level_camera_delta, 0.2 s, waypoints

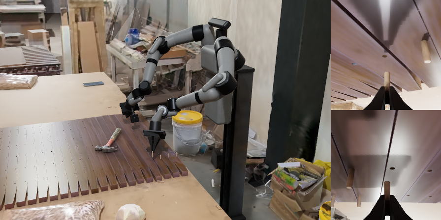R -223 760 1987, -25 83 50, -90 -1 -43, 4. L -58 756 1524, -9 83 -56, 99 0 -16, 4. Camera 826, 0 34 94, 100 0 0

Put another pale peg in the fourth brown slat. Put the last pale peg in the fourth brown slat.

R496501500500498501498 L500505501499500500498
